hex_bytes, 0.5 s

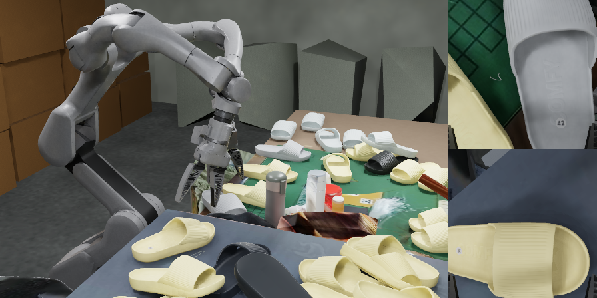R -77 653 1361, -30 93 -22, 75 38 54, 117. L 6 787 1829, 5 99 -15, -94 -1 -35, 119. Camera 879, 0 34 94, 100 0 0

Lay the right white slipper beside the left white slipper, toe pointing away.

8008008008008008000478AC94382A84382174300B
